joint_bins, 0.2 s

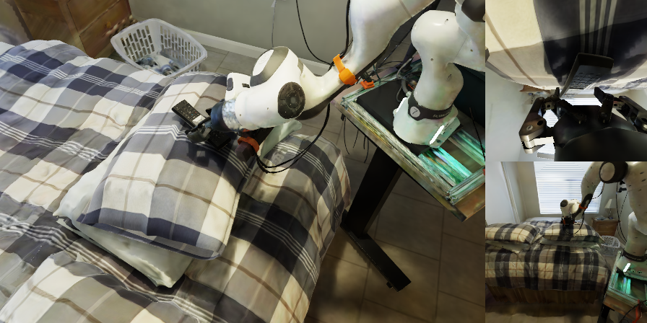R joints 25 26 -41 -115 -59 152 107, 655 -236 305, 29 -70 -66, 91 41 -3, 86. Camera 908 390 1028, -32 -51 -80, -85 53 0

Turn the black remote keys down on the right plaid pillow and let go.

147 133 121 125 100 112 166 243
